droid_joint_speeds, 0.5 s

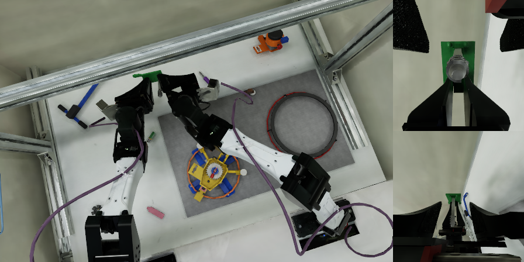R joints 40 133 105 3 32 100, 545 74 169, 93 8 -35, -34 -11 -93, 75. L joints -15 119 73 27 -4 -100, 571 136 159, 94 -17 -30, -32 -10 -94, 15. Camera 233 70 956, 18 -5 -98, -28 -96 0

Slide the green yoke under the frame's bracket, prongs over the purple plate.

[-0.03, 0.14, 0.22, -0.07, -0.03, -0.02, 0.13, 0.00, 0.00, 0.00, 0.00, 0.00, 0.00, 1.00]
